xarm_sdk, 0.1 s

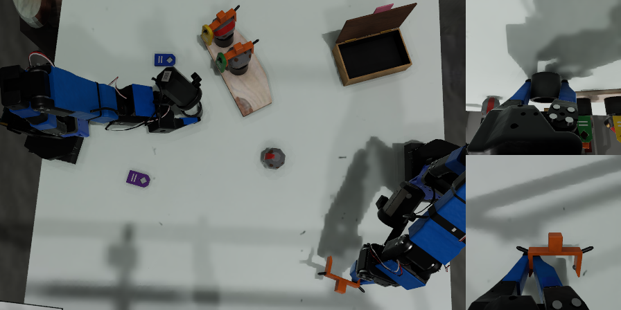R -181 -200 78, -33 19 -93, 25 96 11, 4. L 70 101 19, 19 -67 -72, 96 29 -1, 37. Camera -118 1 722, 16 2 -99, 12 -99 0
right.set_servo_cartesian([-180.5, -199.7, 77.5, 173.3, -21.1, 168.0])
right.set_gripper_position(33)
left.set_servo_cartesian([70.0, 101.3, 19.3, -179.1, 44.3, 107.4])
left.set_gripper_position(279)

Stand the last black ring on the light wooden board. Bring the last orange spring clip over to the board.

right.set_servo_cartesian([-180.6, -199.6, 77.3, 173.3, -21.0, 168.0])
right.set_gripper_position(0)
left.set_servo_cartesian([70.0, 100.4, 19.2, -179.0, 44.4, 107.5])
left.set_gripper_position(379)
